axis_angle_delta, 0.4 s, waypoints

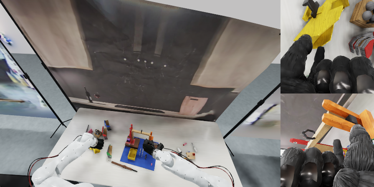R 443 -100 238, 80 -18 -57, -23 -97 -2, 30, tips -7 -120 184, -11 -167 184, -4 -125 121, 9 -127 110, 20 -126 101. L 423 369 82, -18 47 -86, 54 -69 -49, 20, tips 5 125 184, -1 163 183, 1 125 124, 13 124 111, 23 124 101. Camera -57 -39 1274, 71 3 -71, 5 -100 1

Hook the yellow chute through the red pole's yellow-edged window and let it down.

right position: 0.0 0.0 0.0; rotation: -0.63 -0.78 -0.07 0.5; gripper: 3.3; thumb: 0.1 -0.1 0.0; index: 0.1 0.1 0.0; little: 0.0 0.0 0.0
left position: -0.2 1.0 -1.3; rotation: -0.78 -0.19 0.59 1.2; gripper: 1.8; thumb: 0.0 0.0 0.0; index: 0.0 0.0 0.0; little: 0.0 0.0 0.0
